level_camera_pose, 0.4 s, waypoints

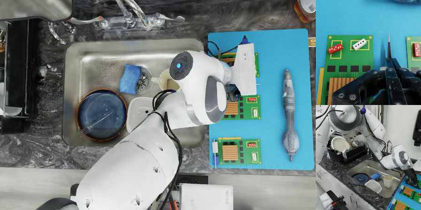R 171 836 134, 56 83 0, 1 -1 -100, 4. Camera 865, -13 99 8, 99 13 0
R543709284556583500501499400004

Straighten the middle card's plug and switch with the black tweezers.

R543711283557582501502500400000
